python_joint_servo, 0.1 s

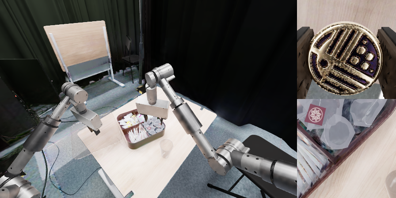R joints 158 -119 -83 -67 -9 115 49, 561 -30 162, 21 -8 -97, -29 -96 1, 78. L joints 52 103 -83 -97 -19 118 -7, 534 297 108, 9 -6 -99, -51 -86 0, 33. Torso joints 57. Base. Camera 80 1 675, 80 0 -61, 0 -100 0
right.servo_j([2.751, -2.080, -1.457, -1.177, -0.154, 2.004, 0.847])
right.gripper.move(0.078)
left.servo_j([0.916, 1.791, -1.449, -1.699, -0.332, 2.054, -0.117])
left.gripper.move(0.033)
torso.move(0.057)
base.move(0.000, 0.000, 0.000)

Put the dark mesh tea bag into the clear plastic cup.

right.servo_j([2.777, -2.077, -1.439, -1.114, -0.147, 1.972, 0.850])
left.servo_j([0.938, 1.781, -1.455, -1.716, -0.334, 2.052, -0.103])
left.gripper.move(0.000)
base.move(0.000, 0.000, 0.001)
